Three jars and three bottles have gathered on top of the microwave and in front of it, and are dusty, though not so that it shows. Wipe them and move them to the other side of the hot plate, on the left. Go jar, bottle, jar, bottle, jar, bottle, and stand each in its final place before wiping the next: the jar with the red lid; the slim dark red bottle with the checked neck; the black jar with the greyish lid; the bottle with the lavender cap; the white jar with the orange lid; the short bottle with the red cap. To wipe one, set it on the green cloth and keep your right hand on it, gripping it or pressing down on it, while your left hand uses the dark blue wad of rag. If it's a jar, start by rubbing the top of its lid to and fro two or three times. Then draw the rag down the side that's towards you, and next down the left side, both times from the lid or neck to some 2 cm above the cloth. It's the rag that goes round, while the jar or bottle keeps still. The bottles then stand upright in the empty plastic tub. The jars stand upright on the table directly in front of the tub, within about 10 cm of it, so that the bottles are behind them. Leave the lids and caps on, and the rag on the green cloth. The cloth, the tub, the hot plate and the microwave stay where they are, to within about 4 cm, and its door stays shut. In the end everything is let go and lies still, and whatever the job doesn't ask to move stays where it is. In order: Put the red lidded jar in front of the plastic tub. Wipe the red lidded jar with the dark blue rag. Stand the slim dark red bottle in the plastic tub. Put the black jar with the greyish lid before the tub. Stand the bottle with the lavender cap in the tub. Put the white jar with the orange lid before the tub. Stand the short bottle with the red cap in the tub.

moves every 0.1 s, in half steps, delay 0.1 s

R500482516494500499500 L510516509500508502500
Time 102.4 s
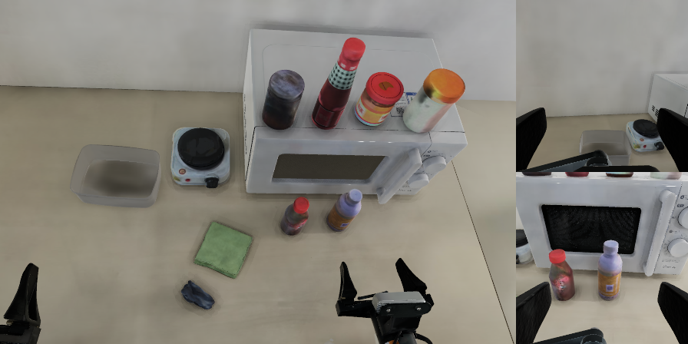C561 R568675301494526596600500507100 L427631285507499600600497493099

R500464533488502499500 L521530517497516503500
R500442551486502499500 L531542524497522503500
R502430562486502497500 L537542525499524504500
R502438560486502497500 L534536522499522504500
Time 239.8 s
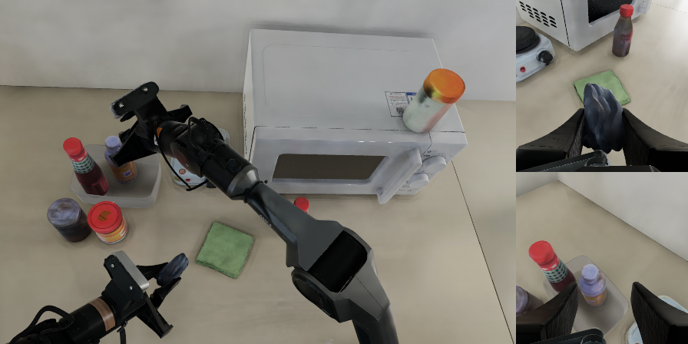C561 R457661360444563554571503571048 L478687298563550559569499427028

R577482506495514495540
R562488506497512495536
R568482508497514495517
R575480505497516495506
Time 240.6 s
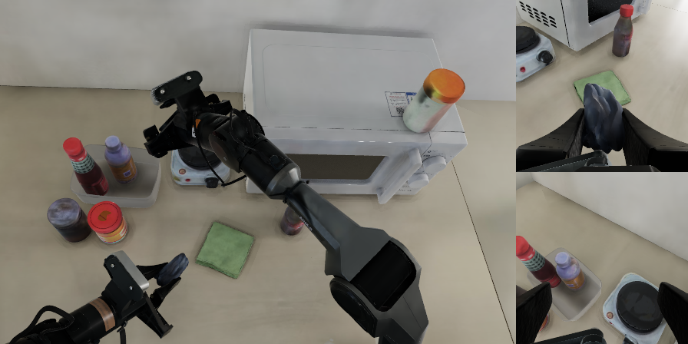C561 R476654360452566558579504561098 L478687298563550559569499427028

R568486506497514495500
R577486504497516497500
R591484505495518495500
R597480506495520495500
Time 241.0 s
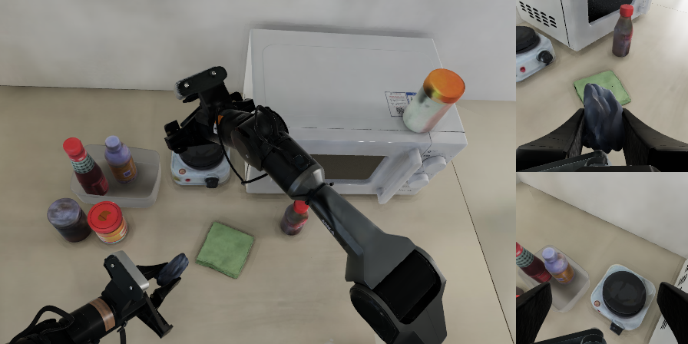C561 R486650360456567560583504556098 L478687298563550559569499427028

R598480505495520495500
R598480505495520495500
R598482503495520495500
R596482502497522495500
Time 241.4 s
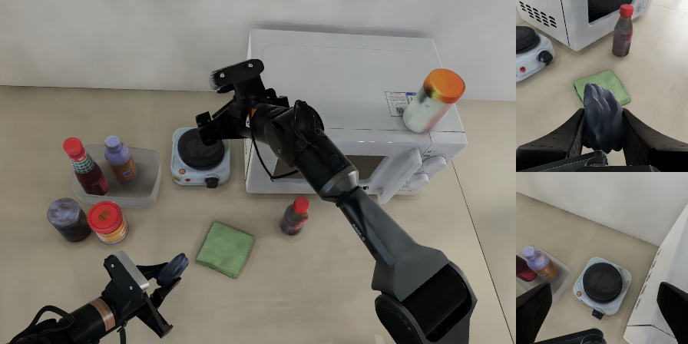C561 R500645361463568563588504547098 L478687298563550559569499427028

R596482502497522495500
R596482502497522495500
R598482501495520495500
R598482501495520497500
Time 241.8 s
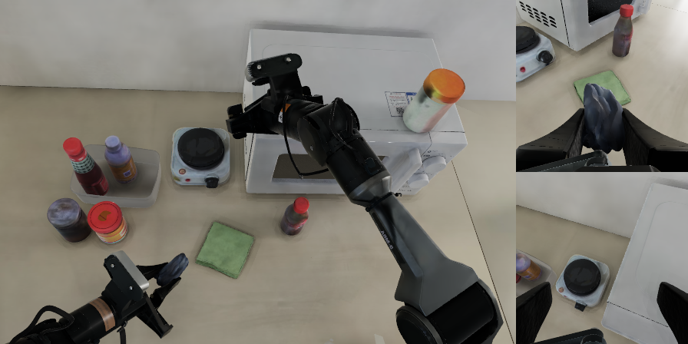C561 R514640361470568566593504538098 L478687298563550559569499427028

R597484498495520497500
R593484497495520497500
R592484495495520497500
R592484495497520495500
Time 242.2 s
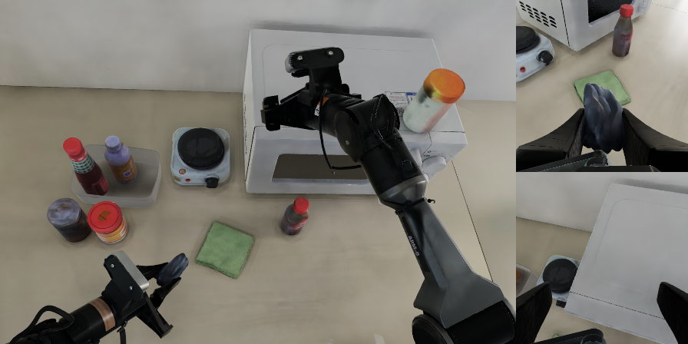C561 R530636361478569569596503527098 L478687298563550559569499427028

R592480495497520497500
R592480495497520497500
R594480495497520497500
R592476495497520497500
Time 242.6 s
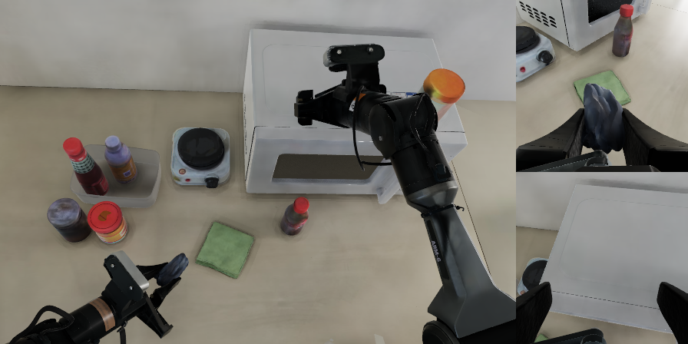C561 R544632361487570570599503516098 L478687298563550559569499427028

R590474494499520498500
R590474494499520498500
R590476494499520498500
R590476494499520498500
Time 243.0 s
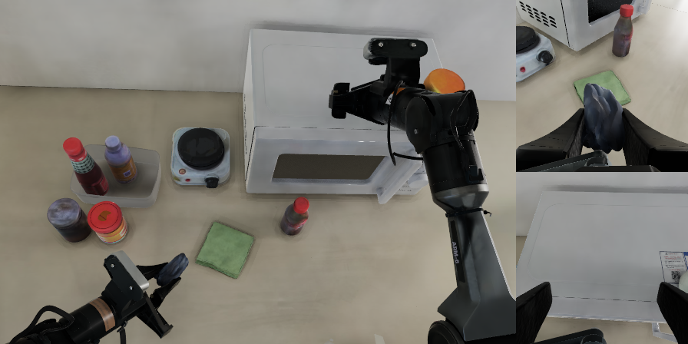C561 R559628361496570571600502505098 L478687298563550559569499427028

R590476492499520498500
R590476492500520498500
R588480492500520498500
R584482493500518498500
